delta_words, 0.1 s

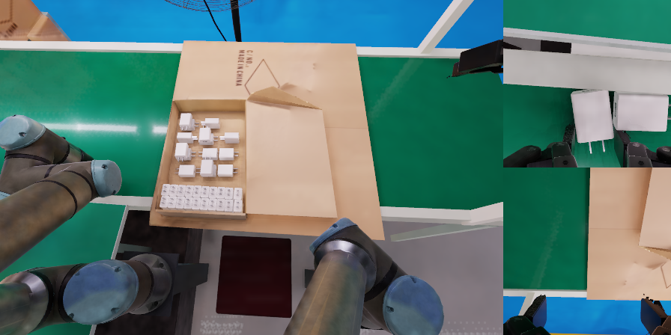R 369 323 290, 3 86 51, -100 1 4, 87. L -477 729 240, 0 100 0, -100 0 -1, 40. Camera 750, -2 93 36, 100 2 0

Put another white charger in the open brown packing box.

R open 1 L right 0 close 40
